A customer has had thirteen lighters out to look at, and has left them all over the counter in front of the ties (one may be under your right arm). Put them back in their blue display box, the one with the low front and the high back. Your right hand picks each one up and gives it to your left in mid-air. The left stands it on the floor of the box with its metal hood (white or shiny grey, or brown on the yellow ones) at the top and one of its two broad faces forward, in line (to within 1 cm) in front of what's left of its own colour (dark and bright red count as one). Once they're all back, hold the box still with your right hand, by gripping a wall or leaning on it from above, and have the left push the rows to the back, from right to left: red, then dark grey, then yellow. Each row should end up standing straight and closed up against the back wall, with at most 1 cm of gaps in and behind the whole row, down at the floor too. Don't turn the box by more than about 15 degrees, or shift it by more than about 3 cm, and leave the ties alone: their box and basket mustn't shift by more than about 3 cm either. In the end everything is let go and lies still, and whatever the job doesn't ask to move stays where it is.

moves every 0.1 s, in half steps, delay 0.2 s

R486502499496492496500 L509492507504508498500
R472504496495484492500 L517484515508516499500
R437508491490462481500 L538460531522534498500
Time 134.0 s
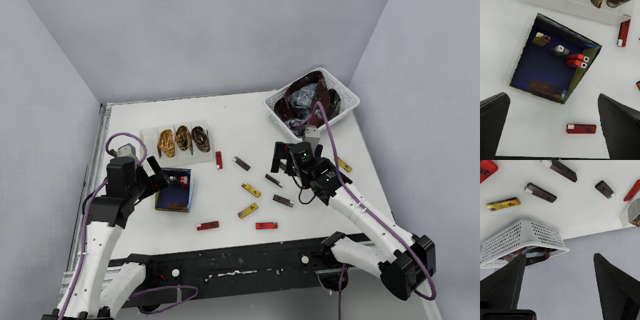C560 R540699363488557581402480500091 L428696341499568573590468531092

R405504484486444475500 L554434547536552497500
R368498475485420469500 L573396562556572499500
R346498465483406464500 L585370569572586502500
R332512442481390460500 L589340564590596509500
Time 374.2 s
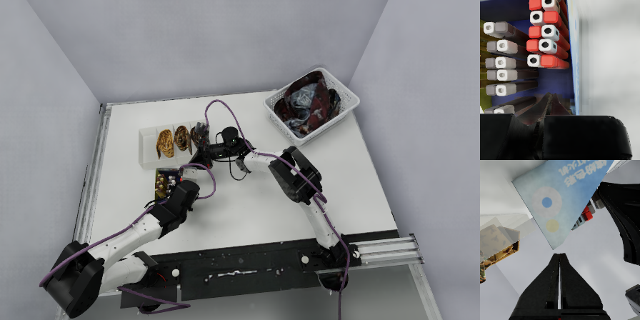C560 R450716368401508489505448415000 L444730343490566575598520496000

hold
hold
hold
R500504498498500498500
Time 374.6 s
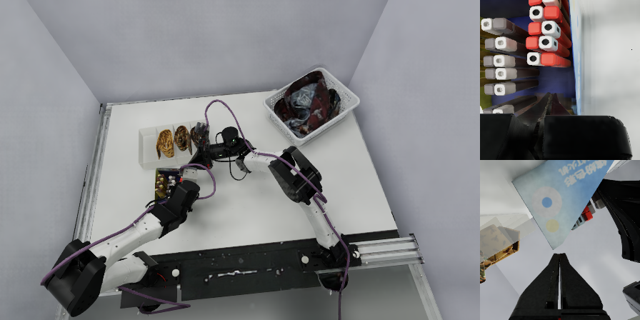C560 R450716368401508490505448415000 L444731342490566574598520496000

R500508498
R500518498496500496500
R500528498494500496500
R500534498493500493500 L500500504
R500536498493500493500 L500504506
R500528498495500494500 L501512512
R502530496495498494500 L502516520500500502500
R504528494495498494500 L502520526502500504500
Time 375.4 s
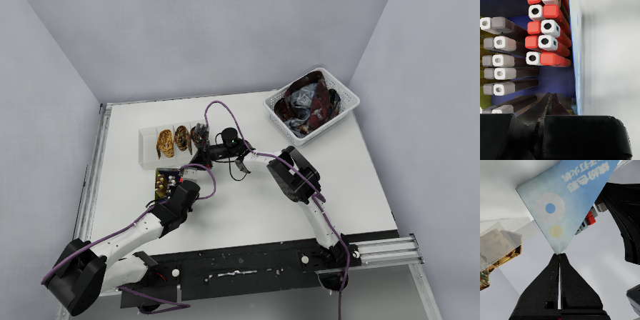C560 R450718369401508489505447416000 L444732342489567574598521496000

R504528494495500494500 L502522528
R504528494495500494500 L503516530
R506528495495500494500 L503512532506500500500
R506528495495500494500 L504506528508500501500
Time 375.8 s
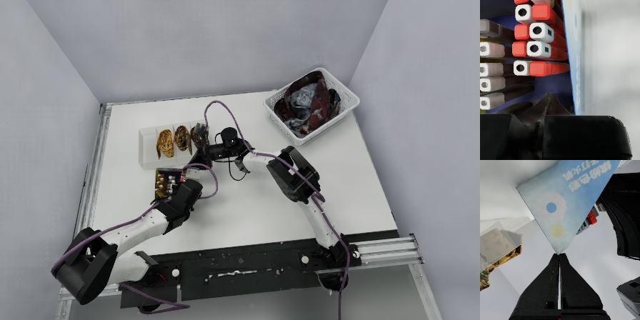C560 R449718369401508489505447415000 L444736345487568572597524495000

R506528495495500494500 L504500526508502501500
R506528495495500494500 L504492524510502499500
R506528495495500494500 L502488524510502499500
R506528495495500494500 L500490520508500499500
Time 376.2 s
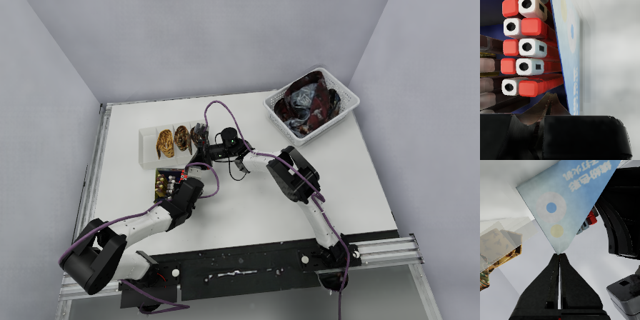C560 R449718369401508489505447415000 L444738348487567573597524495000

R506526495495500494500 L499492516506500499500
R506526495495500494500 L499494512
R506526495495500494500 L499494510
R506526495495500494500 L499494508
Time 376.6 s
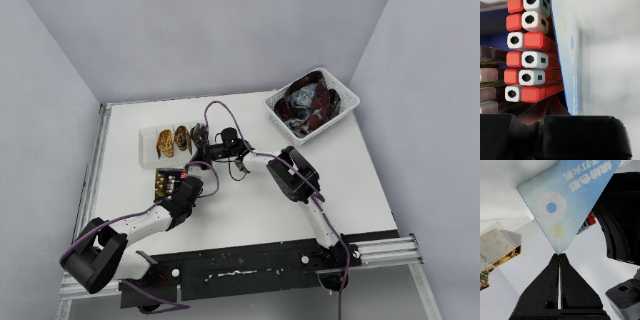C560 R449718369401508489505447415000 L444737349487565575597524496000

R506526495495500494500 L499494508
R506526495495500494500 L500496506
R506526495495500494500 L502498504
R506526495495500494500 L502498504
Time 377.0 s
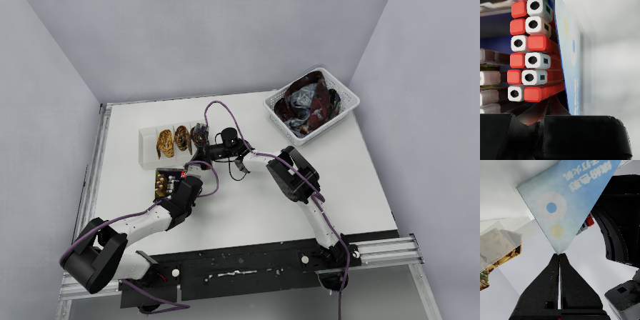C560 R449718369401508489505447415000 L444737350487565575597524496000

R506526495495500494500 L502498504
R506526495495500494500 L502498504
R506526495495500494500 L502498504
R506526495495500494500 L502498504
R506526495495500494500 L502498502
R506526495495500494500 L502498502
R506526495495500494500
R506526495495500494500
R507526493495500494500
R506526495493500493500
R506526495493500491500
R507526493493500491500
R507526493493500491500
R507526493493500491500
R506526495493500491500 L501500492498500500500
R506526495493500491500 L501504482494498500500
R507526493493500491500 L505492462490498499500
R507526493493500491500 L509480445486496501500
R507526493493500491500 L508460428488496501500
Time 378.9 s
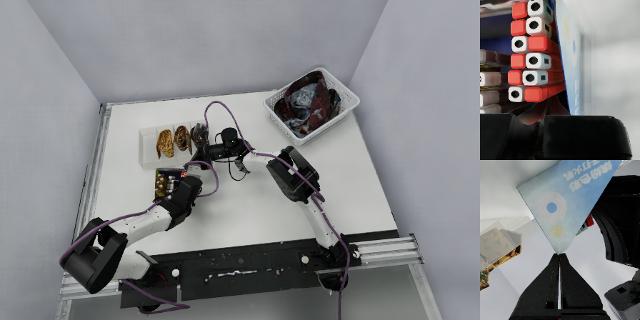C560 R449718369401507489505447415000 L444737350487565575597524496000

R507526493493500491500 L505444420488496503500
R507526493493500491500 L486430408490494503500
R507526493493500491500 L469424395490492501500
R506526495493500491500 L441444387490492497514
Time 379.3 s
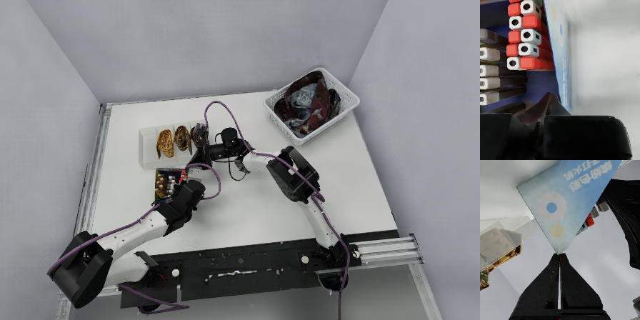C560 R449718369401507489505447415000 L449729342492565576598519494000

R507526493493500491500 L421464385491492491508
R507526493493500491500 L411508410491492489507
R507526493493500491500 L409554430487496491500
R506526495493500491500 L423588465484500497500
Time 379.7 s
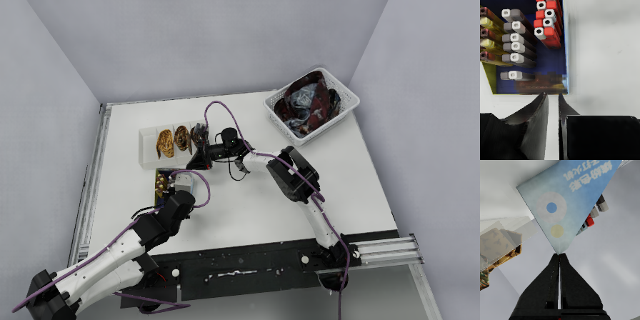C560 R449718369401507489505447415000 L444715331501558581600505496007

R507526493493500491500 L444592493488508501500
R507526493493500491500 L479570510492516503500
R507526493493500491500 L502544520496520504500
R506526495493500491500 L518528522494520505500
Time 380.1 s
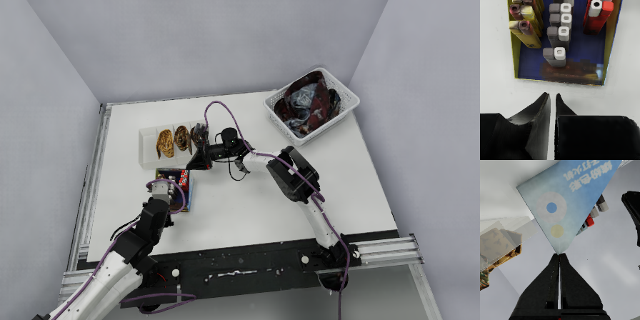C560 R449718369401507489505447415000 L430726329495560580600501505006

R506526495493500491500 L518530522489516507500
R507526493493500491500 L509538515487512509500
R506526495493500491500 L505538512487508509500
R507526493493500491500 L503530508489508507500
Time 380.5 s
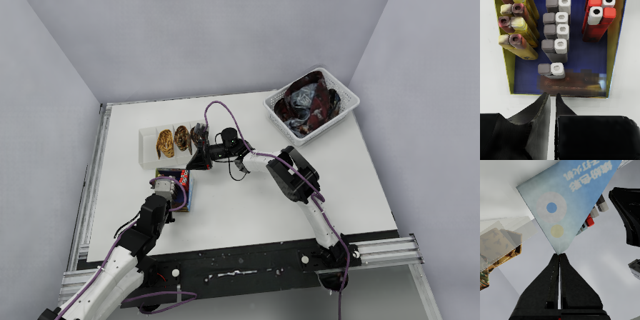C560 R449718369401507489505447415000 L432729334499561579600503499006

R507526493493500491500 L504528504490506505500
R507526493493500491500 L502524496492506505500
R507526493493500491500 L503518490492506503500
R506526495493500491500 L503516486492506503500
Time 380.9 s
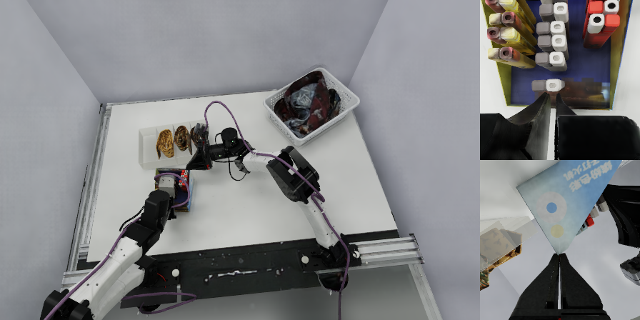C560 R449718369401507489505447415000 L433731338498562579600505498006

R507526493493500491500 L501520482490504503500
R507526493493500491500 L500522480490504503500
R507526493493500491500 L500520480490504503500
R507526493493500491500 L500520480490504503500
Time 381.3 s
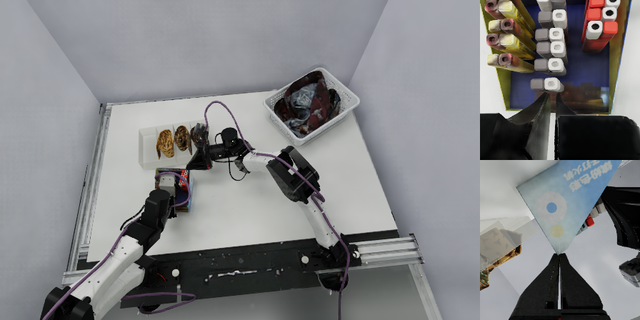C560 R449718369401507489505447415000 L433731338499561579600505498006

R506526495493500491500 L499518484490504503500
R507526493493500491500 L499516486490504503500
R507526493493500491500 L499512490492502503500
R507526493493500491500 L500506494
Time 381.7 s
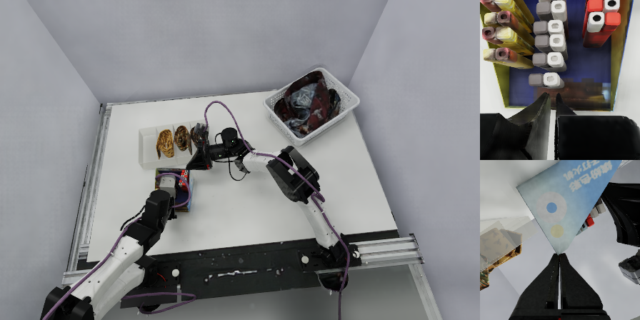C560 R449718369401507489505447415000 L433733337499563578600505497006

R506526495493500491500
R507526493493500491500
R507526493493500491500 L500496502
R507526493493500491500 L500496502
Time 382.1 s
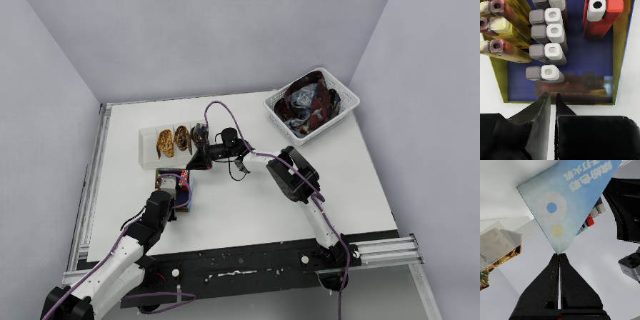C560 R449718369401507489505447415000 L433734336499565576600506496006

R506526495493500491500 L500494504
R507526493493500491500 L500494504
R507526493493500491500 L500494504
R507526493493500491500 L500494504
R507526493493500491500 L500494504
R507526493493500491500 L500494504
R507526493493500491500 L500494504
R506526495493500491500 L500494504
R506526495493500491500 L500494504
R507526493493500491500 L502494504
R507526493493500491500 L502498504
R507526493493500491500 L501500506
R507526493493500491500 L499504508
R506526495493500491500 L499508510500498502500
R507526493493500491500 L501512512498500502500
R507526493493500491500 L503514514
R507526493493500491500 L502510518500500502500
